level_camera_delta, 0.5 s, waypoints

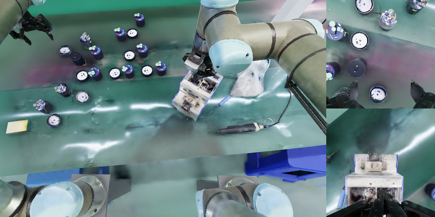R 123 548 350, 0 100 -1, -83 0 56, 2. L -532 564 542, 0 100 0, -94 0 -33, 87. Camera 764, -1 93 37, 100 1 0

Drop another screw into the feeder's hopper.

R513517521500500500498 L500500500500500500501
